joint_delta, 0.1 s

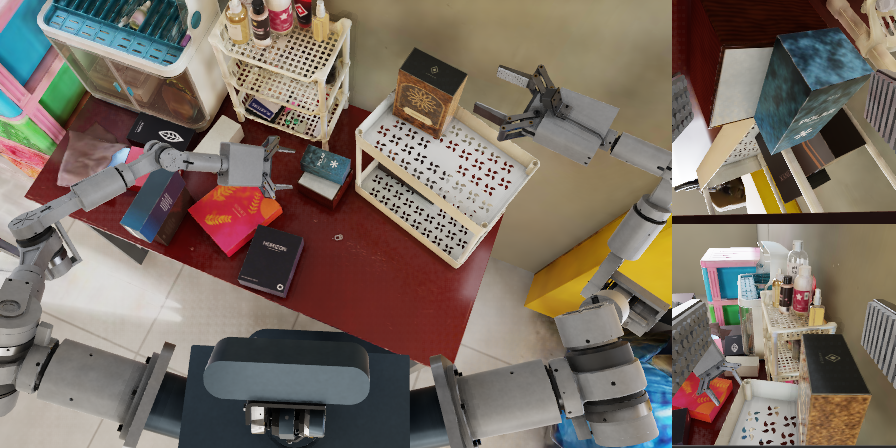R joints -77 73 143 -118 104 90 -32, 485 -284 555, 51 85 -13, 86 -51 3, 74. L joints 44 75 -37 -62 91 -31 79, 527 87 117, 28 -69 -67, 90 -5 43, 80. Camera -40 -48 1334, 33 1 -94, 4 -100 0

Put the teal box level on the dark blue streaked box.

R499500495506499501495502 L405541516580488394504501
